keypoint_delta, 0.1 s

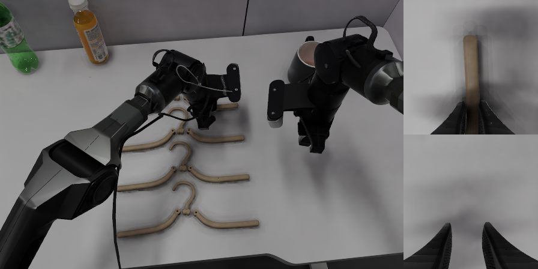R 201 601 337, 0 100 -1, 13 1 99, 26. L 20 699 466, 25 93 27, 4 27 -96, 11. Camera 714, 0 87 49, 100 0 0

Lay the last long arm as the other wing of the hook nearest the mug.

R500500500 L497496502499497513500503491
